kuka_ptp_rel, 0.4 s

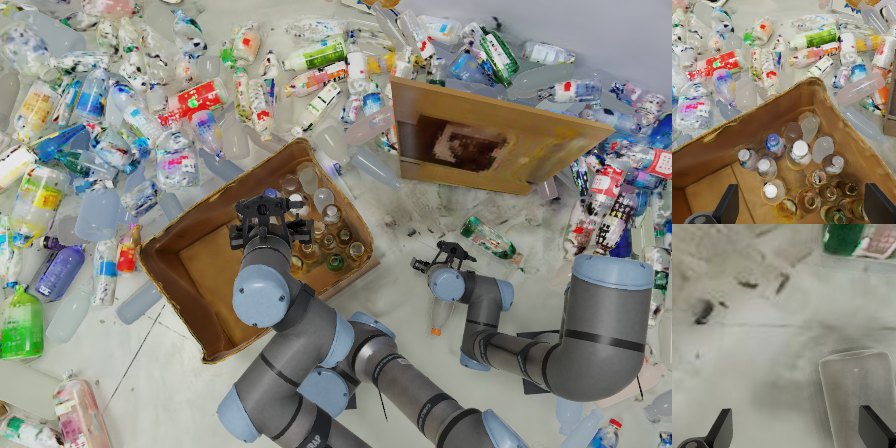R joints -17 -114 -145 -15 79 104, 272 -37 91, 17 -11 -98, -50 -86 1, 88. L joints -44 -52 -109 -86 70 43, 371 365 616, 49 1 -87, -1 -100 -2, 88. Camera 211 261 1550, 15 -1 -99, -8 -100 0

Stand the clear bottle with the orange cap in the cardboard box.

R: PTP_REL {A1 -2.92, A2 -3.04, A3 -5.83, A4 10.69, A5 10.79, A6 -8.96}
